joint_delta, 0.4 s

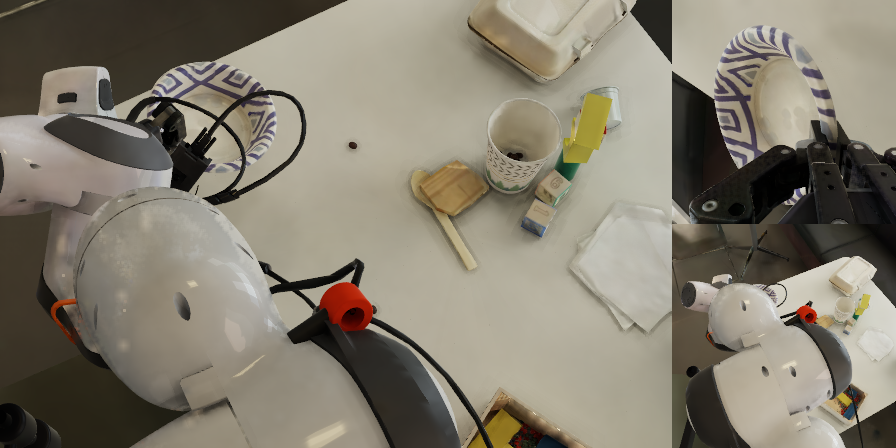R joints 33 30 4 -106 -58 141 28, 608 346 137, 53 -24 -81, -63 52 -57, 9. Camera 121 81 1131, 39 6 -92, 16 -99 0

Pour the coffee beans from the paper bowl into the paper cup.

R588621471595422410562501
